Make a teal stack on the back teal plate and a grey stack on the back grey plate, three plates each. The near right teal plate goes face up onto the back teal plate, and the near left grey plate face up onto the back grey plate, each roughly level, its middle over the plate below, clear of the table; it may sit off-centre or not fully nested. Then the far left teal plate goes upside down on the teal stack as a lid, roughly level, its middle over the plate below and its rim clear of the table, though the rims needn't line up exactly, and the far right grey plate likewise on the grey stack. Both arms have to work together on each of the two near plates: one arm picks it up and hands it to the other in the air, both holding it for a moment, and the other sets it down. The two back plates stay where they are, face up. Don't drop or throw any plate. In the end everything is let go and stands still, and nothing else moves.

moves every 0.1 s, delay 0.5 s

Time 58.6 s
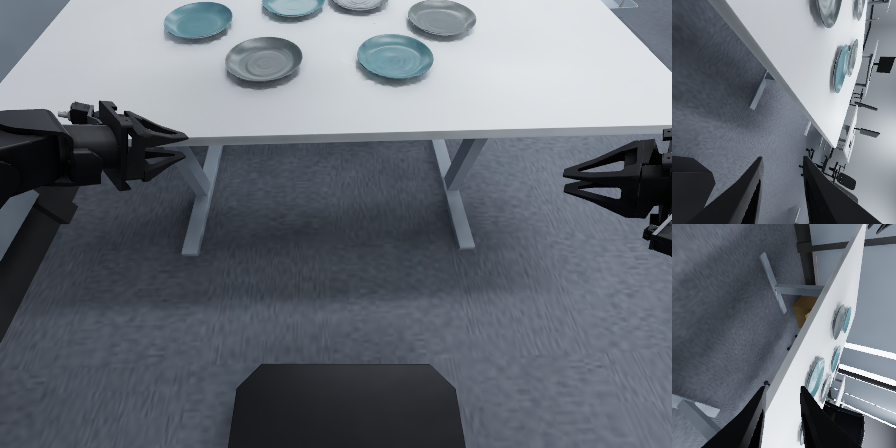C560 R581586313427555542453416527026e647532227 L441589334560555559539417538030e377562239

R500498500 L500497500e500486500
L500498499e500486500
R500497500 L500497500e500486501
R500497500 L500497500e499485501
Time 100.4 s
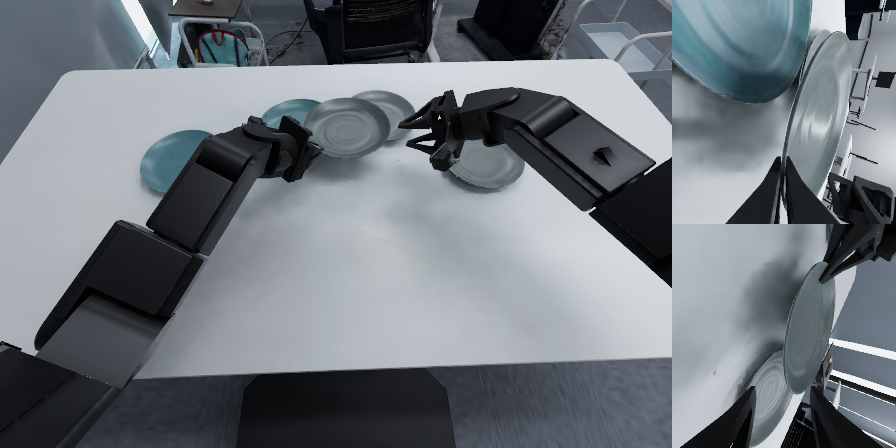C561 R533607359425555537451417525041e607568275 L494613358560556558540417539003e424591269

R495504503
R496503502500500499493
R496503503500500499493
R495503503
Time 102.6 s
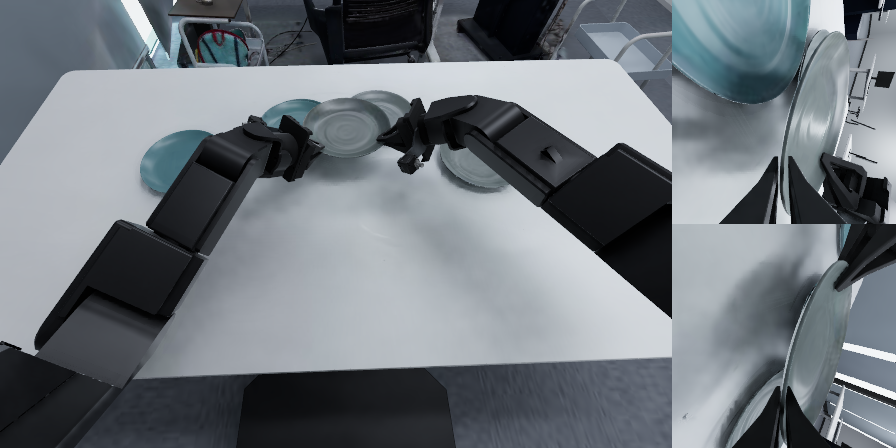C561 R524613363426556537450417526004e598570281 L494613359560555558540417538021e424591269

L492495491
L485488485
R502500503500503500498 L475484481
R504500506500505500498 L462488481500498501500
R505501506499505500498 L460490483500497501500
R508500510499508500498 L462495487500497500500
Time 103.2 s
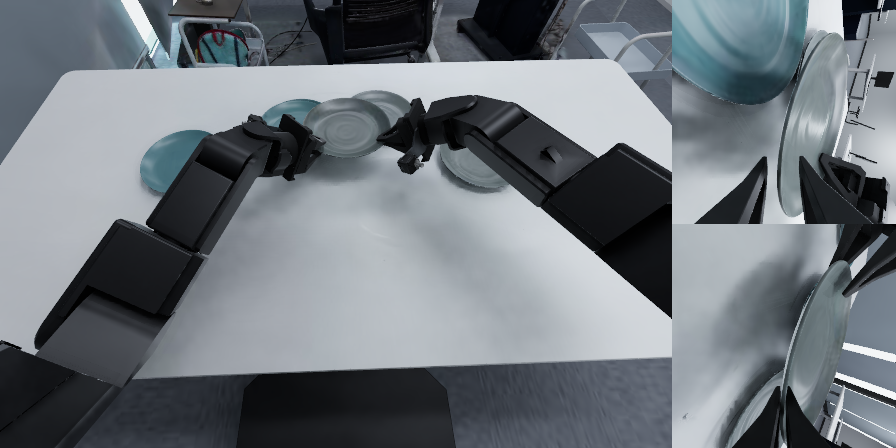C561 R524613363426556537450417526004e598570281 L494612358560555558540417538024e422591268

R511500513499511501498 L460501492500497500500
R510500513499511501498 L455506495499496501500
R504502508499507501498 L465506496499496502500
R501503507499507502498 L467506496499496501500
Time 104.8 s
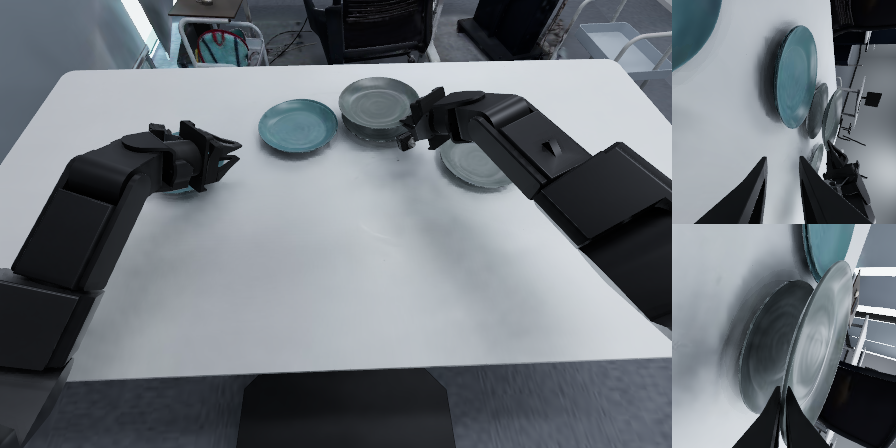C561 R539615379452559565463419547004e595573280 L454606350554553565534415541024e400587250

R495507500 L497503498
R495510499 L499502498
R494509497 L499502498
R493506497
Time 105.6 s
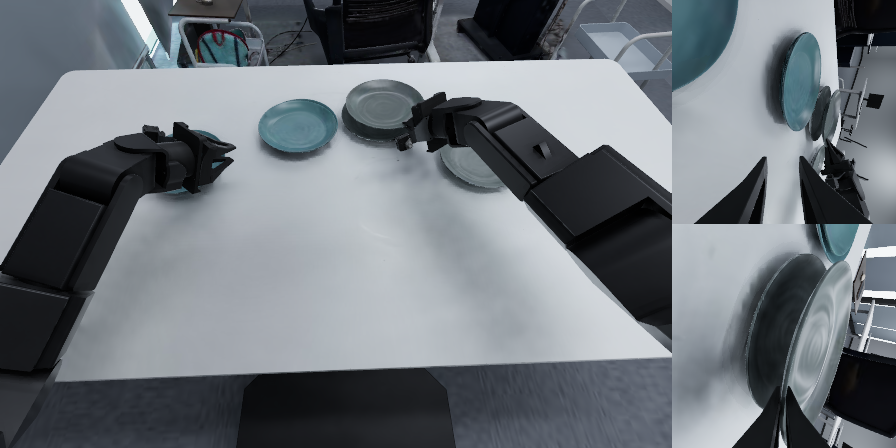C561 R541620381456559568467419549004e593574281 L452607350553555565535416542024e398586250

R494501498
R497501499
hold
hold
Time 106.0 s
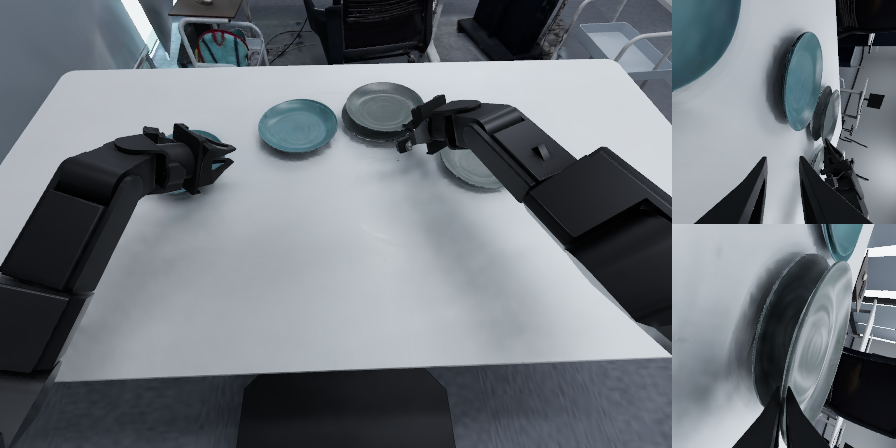C561 R541620381456559568467419549004e592574281 L452607350553555565535416542024e398586249

hold
hold
hold
R499501501 L497499499
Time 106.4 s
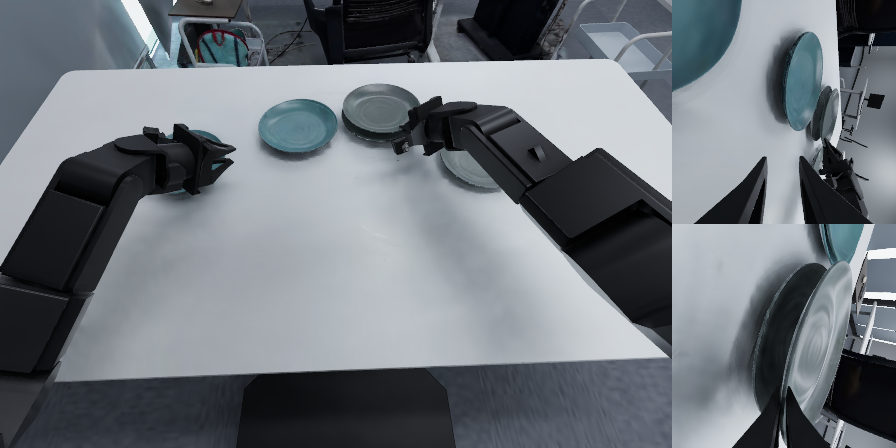C561 R540621381456559567468419549004e592575281 L452607350553555564535417543024e398585249

R499503502 L495500498500499500500
R498507504 L487501496500498501500
R498511506 L483500494501497500500
R499510506 L474498494501496500500
R500506506 L472498492501496500500
R501497507501501498514 L472497492501496500500
R500493506501500498512 L473498491501496500500
R502491499500499499511 L473497491501496500500
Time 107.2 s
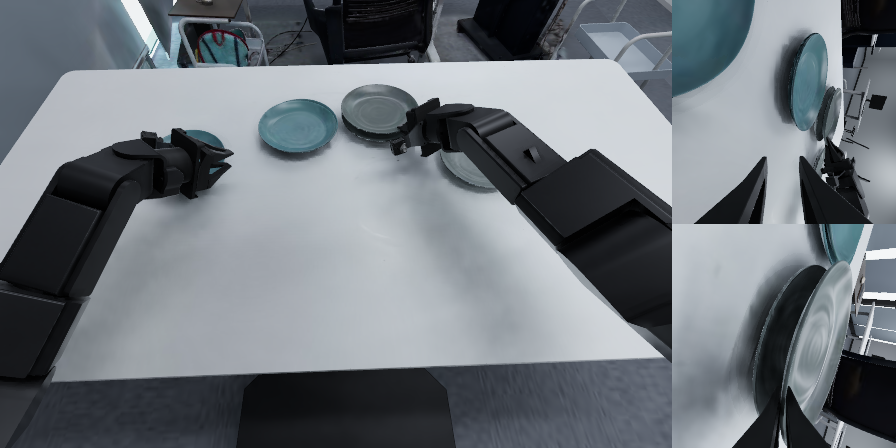C561 R538623382455558567469419549004e590575281 L448609348552556565535417544024e396585247

R507492493 L472497491501496500500
R515486484 L473497492502497500500
R526484475501501499500 L474498492501497500500
R526489481502502498500 L481499495500497500500
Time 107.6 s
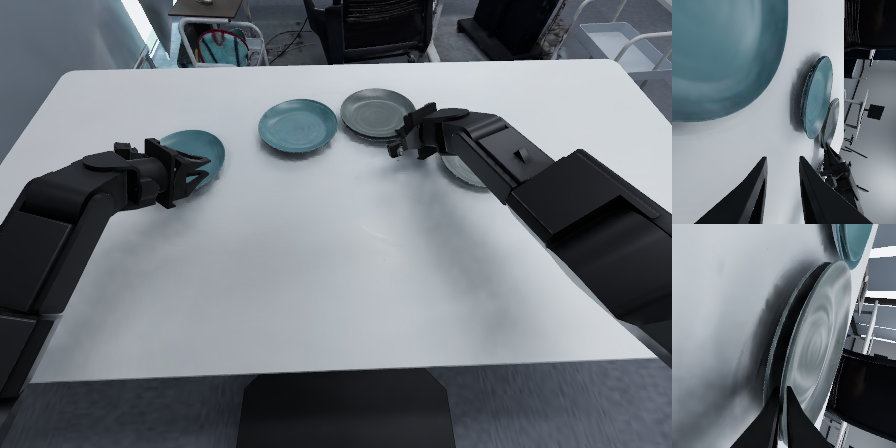C561 R538624383455558568470419549014e588575282 L437611345548556568532417546024e392583240

R523487481502502499505 L482499496500497500500
R522482478501502500505 L482499496501497499500e502502490
R526481475 L478501494500497500500e501502488
R536490475501503498500 L478502495500496500500
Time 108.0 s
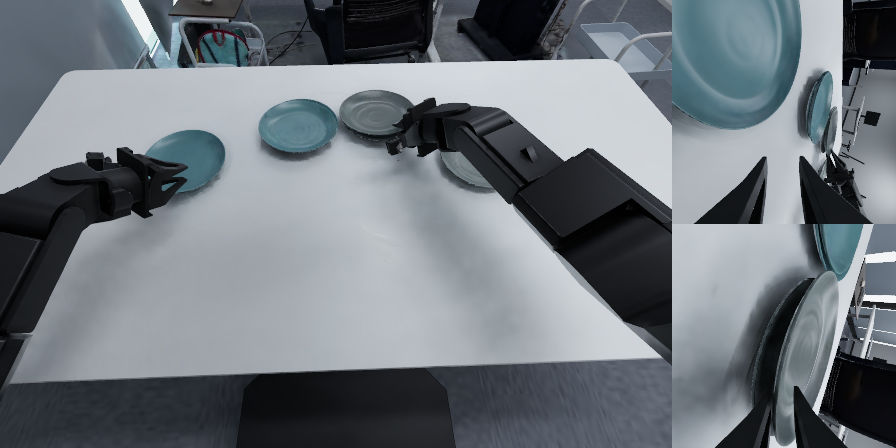C561 R539620378454559567469419550016e592576279 L427611341545555570530417546024e389582234

R536495476501503499500 L481501495501496500500
R535499474500502499500 L479501494500497500500
R538501475500503498500 L478501494500497501500
R539499476501503498500 L477499495500496501500
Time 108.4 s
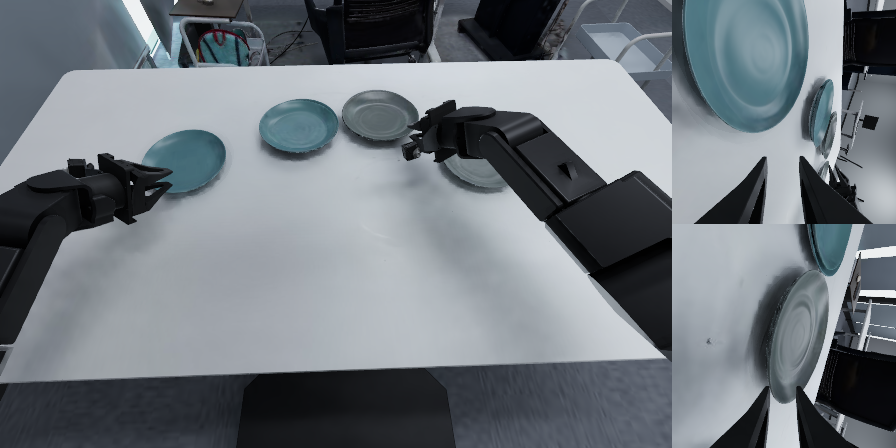C561 R545615370456558569471418550020e601578270 L420611339543556571529417547024e387581230

R538500475501503498500 L479500494500496500500
R538501474500503498505 L481501495500497500500
R537501474500502499505 L482502497
R538499475500502499500 L484502498501497500500e503503496
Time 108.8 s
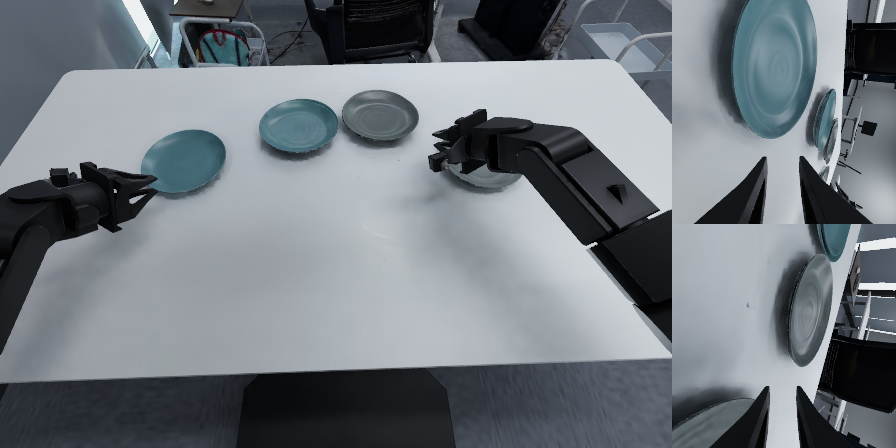C561 R557613361458557571473418550020e611578260 L414612336541555573528417548024e387580226

R539500475500503498500 L487504500500497500500e506506498
R538500475500503498500 L493507502
R536501474500502498500 L499509505
R537500474500502498500 L502508507
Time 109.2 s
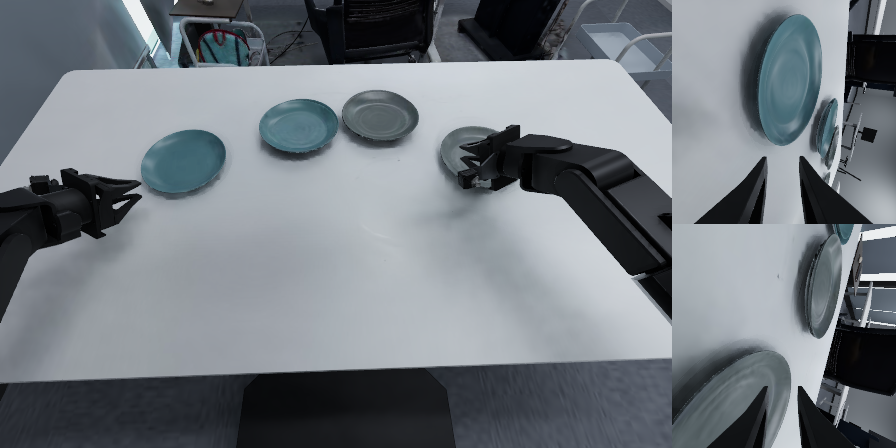C561 R568613352461555573475417550024e619576248 L408613334539556573527417549024e385579223

R535500476499503498500 L504506508
R530500480499502498500 L507503510
R523499484 L506500510
R520503488500501498500 L505499509
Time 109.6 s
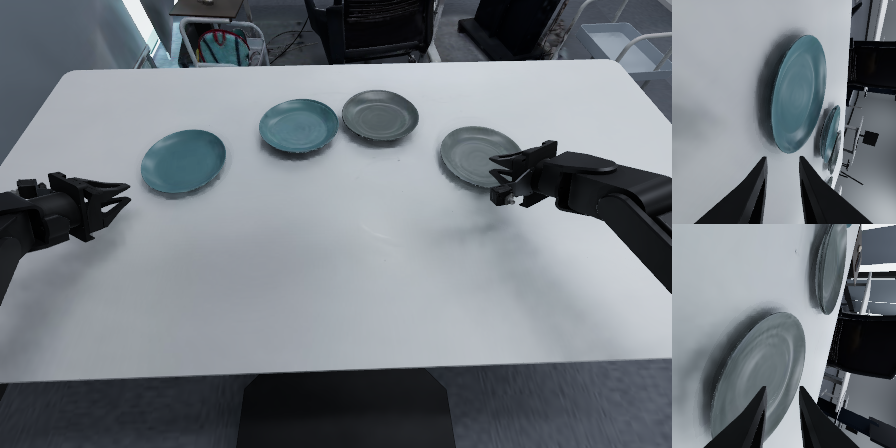C561 R581613343463554575478416549024e626572237 L403615334536556574526417550024e385579222

R517507492 L505499508
R515510493498502498500 L506499508
R516510495498502498500 L506499508
R512509497 L505497508
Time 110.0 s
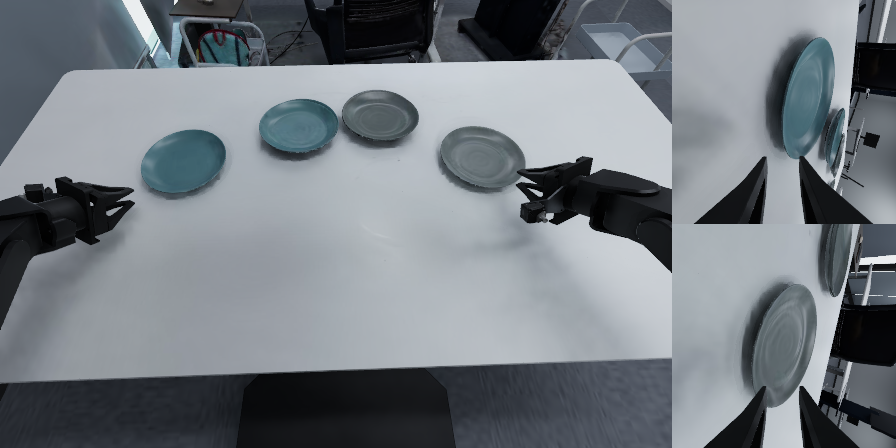C561 R590614335465554576479416550024e630568229 L403618335536557574526418551024e386580223

R509509500498501498500 L505497507
R506509501 L505496506
R504509502 L505496506
R501507503 L503497505
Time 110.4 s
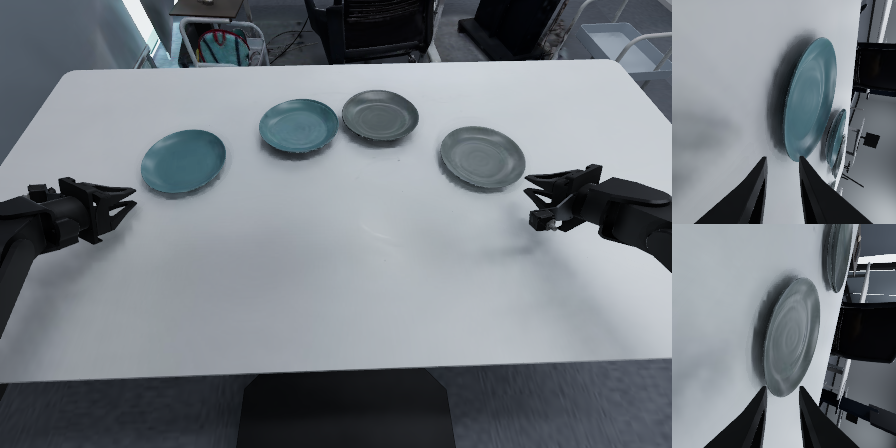C561 R593615334465553577480415549024e631567226 L403619335536557574526418551024e387581224

R498505502 L501498503
R499503501
hold
hold
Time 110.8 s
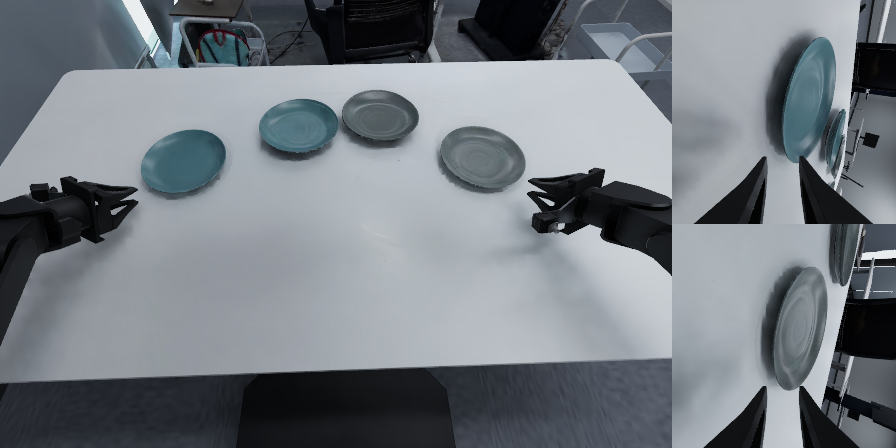C561 R596618334467554577480416550024e631567226 L404619336537556574525417550024e387581224

hold
hold
hold
hold
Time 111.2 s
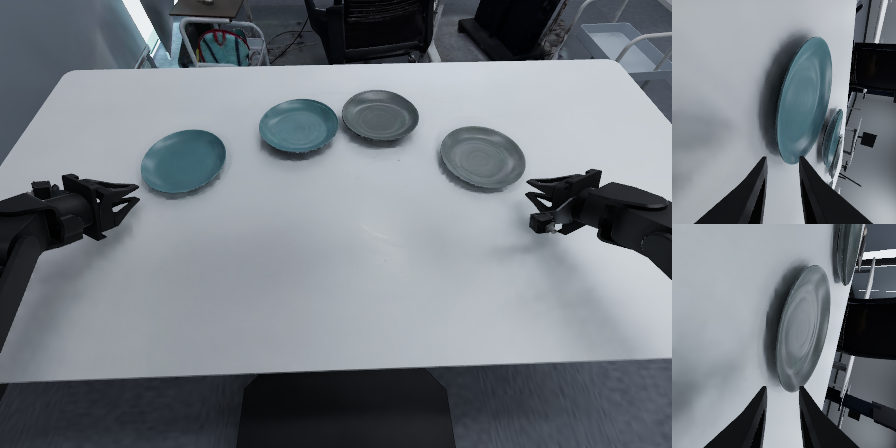C561 R595618334467554577480416550024e631568227 L404618337537556575525417550024e388582225

hold
R500505502 L501505503
R498511503 L502511505
R495514506 L504514507
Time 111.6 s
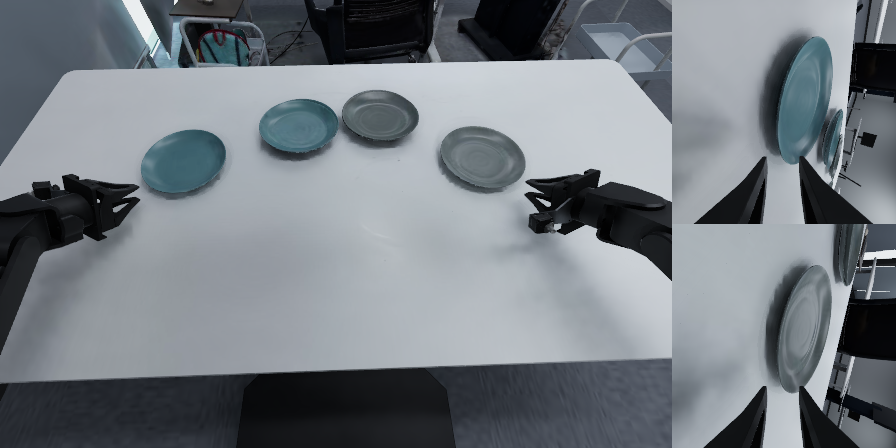C561 R595619334467554577479416550024e630568227 L404619337537556575525417550024e388582225

R493514508 L504514508
R494510513 L505510513
R494507516 L507508516
R493506516 L508507516
R492507515 L507508514
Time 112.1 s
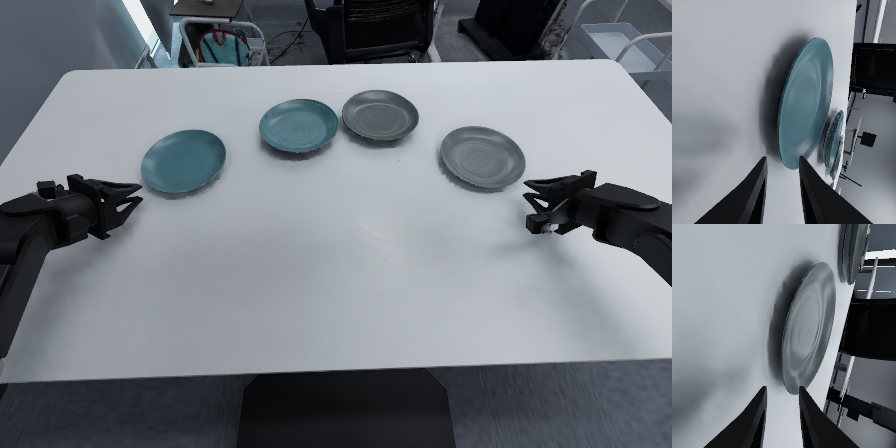C561 R595622336467555577479416551024e629570229 L405622339537555575525417549024e389583227

R494509511500500500487 L505509511500499500487
R496509508500500500487 L504510508500499500487
R499507503499500500483 L502508503499500499482
R500503500499501500491 L500503500499500500490
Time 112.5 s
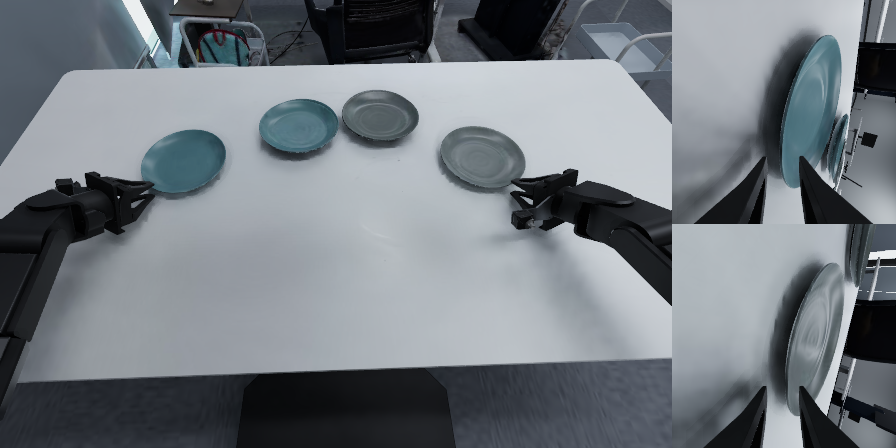C561 R592625342467555577479416550024e626573234 L408625345537555575525417549024e392585232

hold
R498499499
hold
R498490499 L500489500
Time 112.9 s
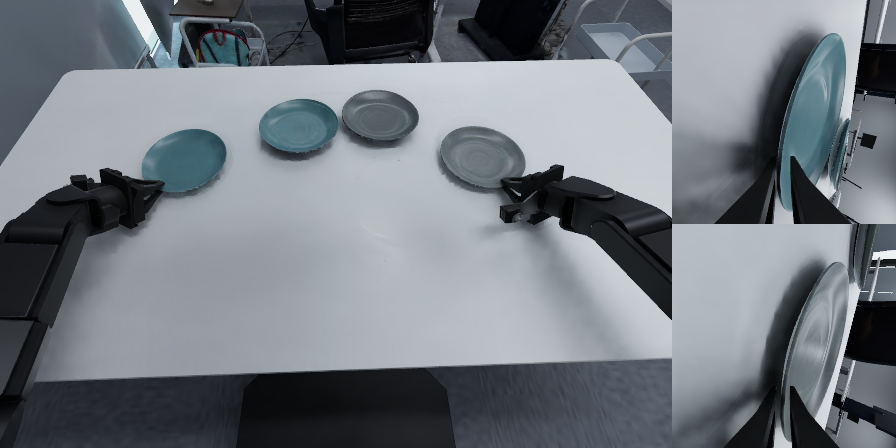C561 R590628345467554577479416550003e623575238 L409628348537555575525416549004e394586236

R499481500 L500480500
R494463504503500504498 L507463504505502500497
R492446511507502507498 L511447508511504501497
R489436518512504509498 L515439513516505502497
R484436521514504511498 L520441514518506502497
R478440521513504513498 L524445515518506502497
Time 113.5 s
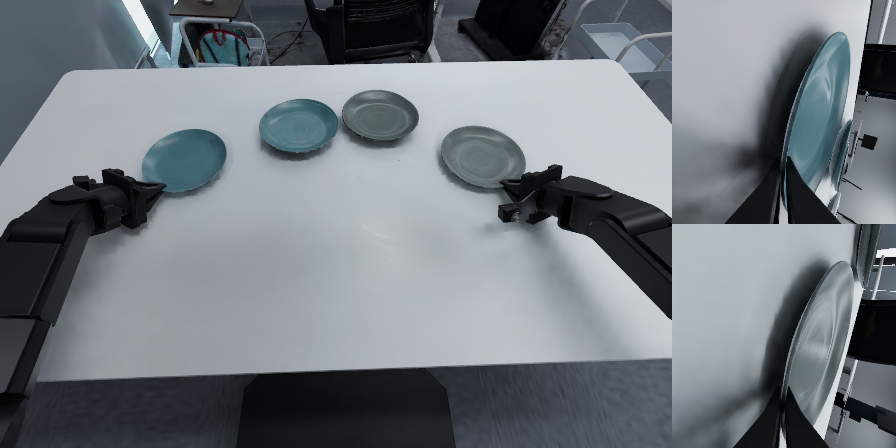C561 R589628345467557576479418553003e623575238 L410627347536557574524418552004e394586236

R472442521512504514498 L525444516518506501497e499496510
R470442520512504514498 L528443516518507501497e500496513
R474441519513504514498 L530446514517508501497
R480451515511503511498 L522456511514506501497
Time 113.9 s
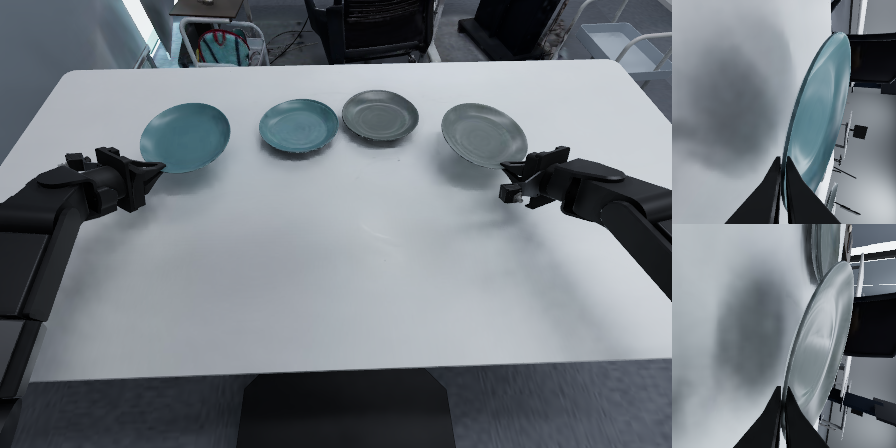C561 R585611349466546582492411546003e623576238 L417610351541545579528411536004e393585237

R485462511508502508498 L519467509511504500497
R494476505501504516498 L512483504512505511497
R498483502495505525498 L507491501514506521497
R502490501488508536498 L501497499518507532497
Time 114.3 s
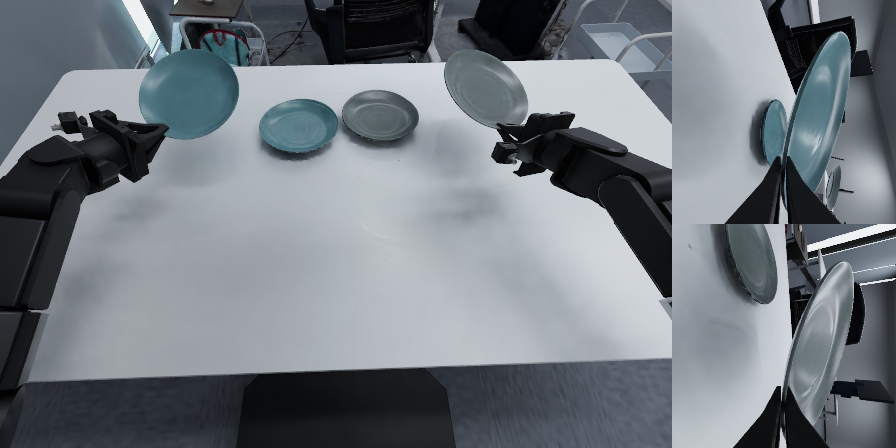C561 R575593357465528590511406533003e618580241 L426591357547526584531406512004e394585240

R503495500483510545498 L493497500524508542497
R506499501482512547498 L492499500524508544497
R507502500481511548498 L493500501524508544497
R507502500481511548498 L495497500524509543497e478469507
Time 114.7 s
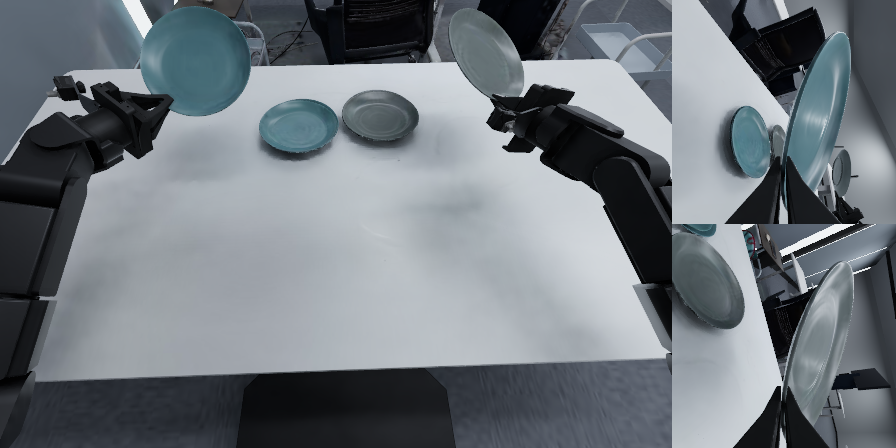C561 R570584360465519592534412532003e610586244 L434583359552517584544411491004e393583243

R507502500482512547498 L493495501524508542497e479468507
R505502500482511548498 L493494501525509544497
R504501499482510548498 L496494501524509543497
R504499499481511547498 L497494500524509542497
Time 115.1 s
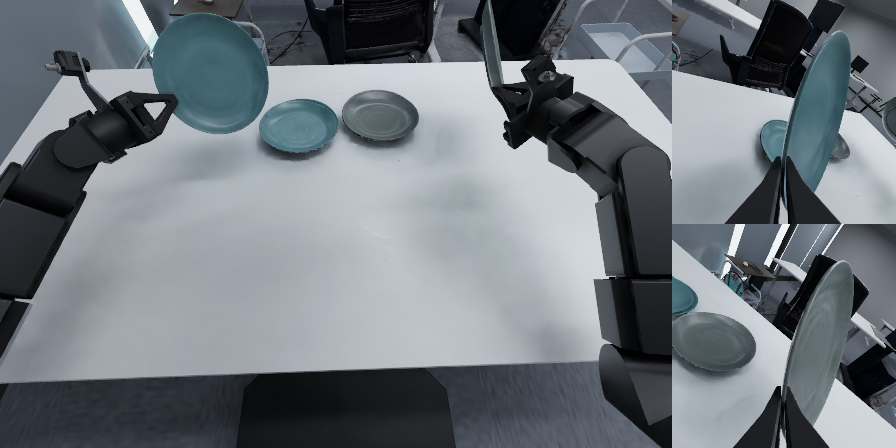C561 R569582360464519592585466540003e596596244 L434583359551517584583467456004e386576244

R503493501483511547498 L499491499525510542497
R501483502490509538498 L500489498521508534497
R503482502493508528498 L501489499516506525497
R498486506496504518498e492496510 L511492504511505516497
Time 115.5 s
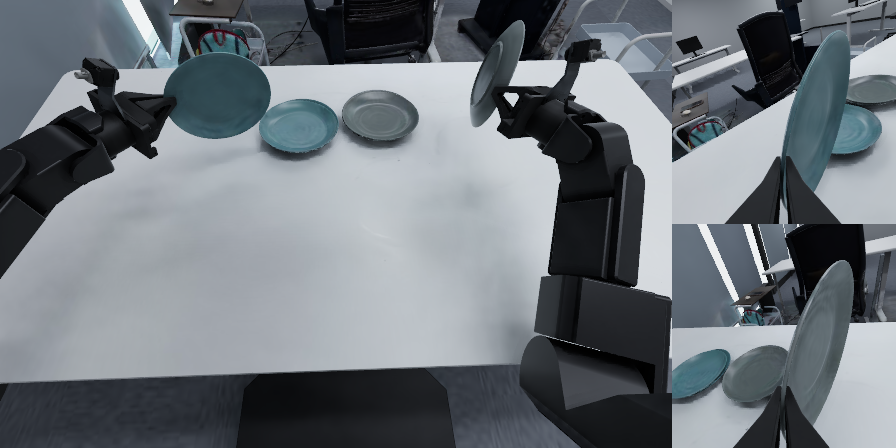C561 R570585360465520591588542525003e575603246 L432584359551518584573542446004e380567247

R487489512499500510498e502496510 L520492509506504508497
R477494517498497505498 L529491515507504507497
R475494522497497507498 L537493518507504506497
R471494523496496509498 L538497518505504506497e515505528
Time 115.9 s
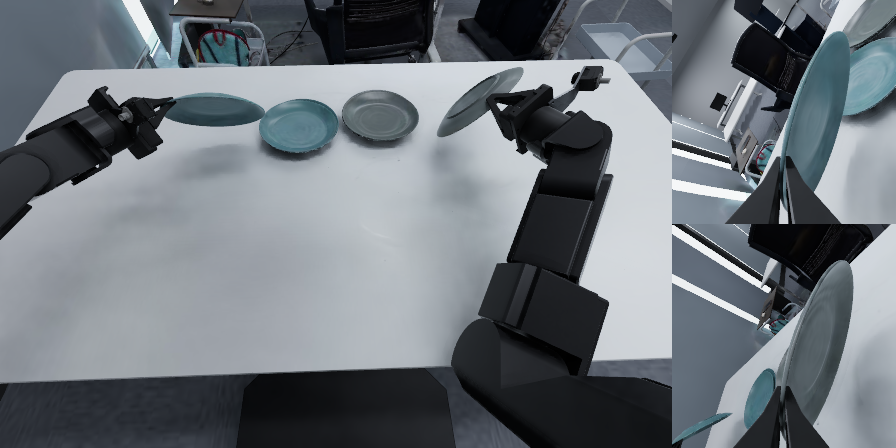C561 R570586360465522591551586499003e559605250 L432584359551518584533586461004e378562250

R476496516498497507498e503494512 L521497512503503504497e508499518
R477497515498497507498e507494511 L519495513505503505497
R478502516495497505498 L523497516506502507497
R479501522495497507498 L536497519505504506497
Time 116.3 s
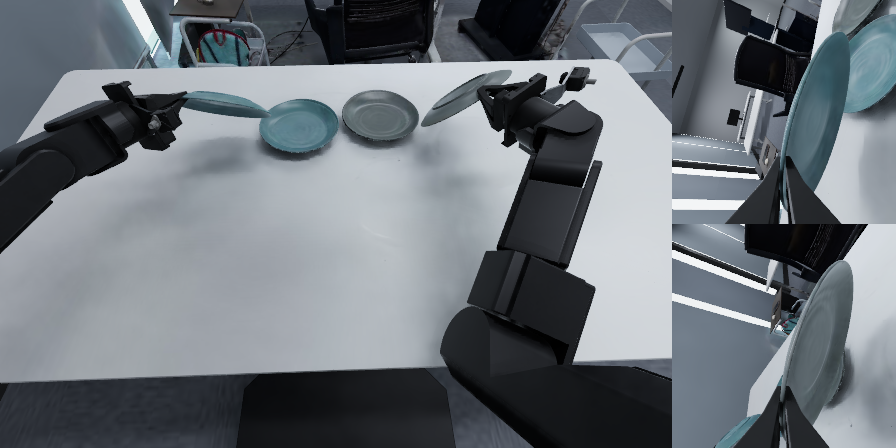C561 R564585366462521590539592495003e556603254 L442583364554518583519593468004e381562255

R484494516499498505498 L526495512504503503497
R478496515498497506498e505493512 L522497512504502503497
R478504514496497507498e508493511 L518503513505502506497
R481507515496497504498 L523502514504503505497
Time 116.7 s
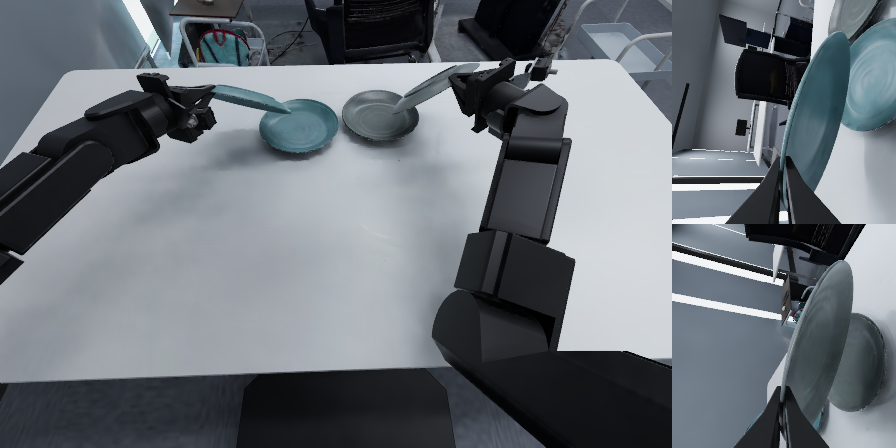C561 R553586373456521587528596491003e554601260 L450584369554519582508596473004e386564263

R493502514498499504498 L521500511503502503497
R493499511499499504498 L515497510503502502497
R495499509499500504498e511495508 L511498508503501502497
R495500507499500504498e512496506 L508499507503500502497
